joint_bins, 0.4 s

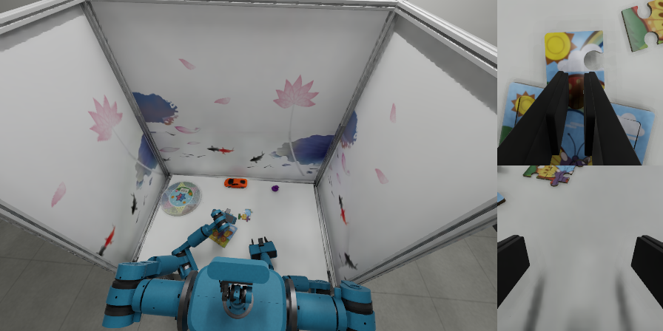R joints 115 -88 2 110 -24 -94 -109, 374 -73 59, 76 19 -63, 25 -97 1, 72. L joints -110 -100 144 -102 4 105 -37, 506 136 48, 37 -10 -92, -28 -96 -1, 10. Camera -83 -29 1294, 65 4 -76, 8 -100 1

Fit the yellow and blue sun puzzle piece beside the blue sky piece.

128 128 128 128 128 128 128 255 118 123 134 147 125 121 109 30
